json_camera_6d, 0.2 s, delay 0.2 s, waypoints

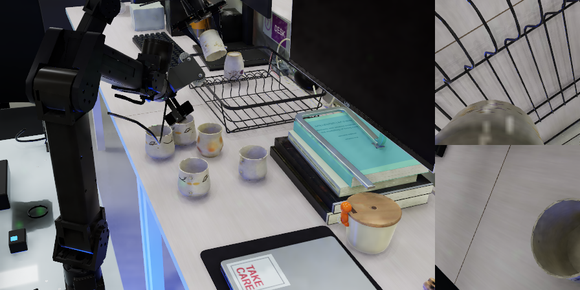R -120 -119 1242, 8 2 100, 57 82 -6, 87. L -21 -300 1521, 43 88 20, 90 -38 -23, 62. Camera 674, 0 -87 -50
{"right": {"position": [-0.120, -0.119, 1.242], "rotation": [0.819, -0.570, -0.060, 0.567, 0.821, -0.062], "gripper": 0.087}, "left": {"position": [-0.021, -0.300, 1.521], "rotation": [0.132, -0.276, 0.952, 0.895, -0.380, -0.234], "gripper": 0.062}}

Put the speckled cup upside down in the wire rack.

{"right": {"position": [-0.152, -0.083, 1.228], "rotation": [0.709, -0.686, 0.160, 0.686, 0.620, -0.381], "gripper": 0.088}, "left": {"position": [-0.025, -0.311, 1.564], "rotation": [0.122, -0.592, 0.797, 0.965, -0.118, -0.235], "gripper": 0.046}}
